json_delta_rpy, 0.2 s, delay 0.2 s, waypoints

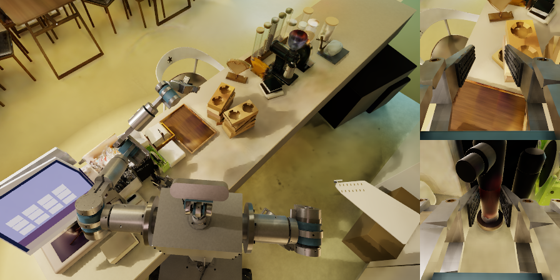R 305 287 61, 42 79 -45, 88 -47 0, 26. L 766 100 330, 64 -31 -70, -43 -90 0, 41. Camera -162 -34 1406, 48 2 -87, 7 -100 2

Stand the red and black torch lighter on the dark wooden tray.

{"right": {"position": {"x": -8.7, "y": -15.0, "z": 18.7}, "rotation": {"roll": 0.0, "pitch": 0.1, "yaw": -0.1}, "grip": 0.22}, "left": {"position": {"x": 0.0, "y": -0.1, "z": 0.2}, "rotation": {"roll": -0.1, "pitch": 0.0, "yaw": 0.0}, "grip": 0.45}}
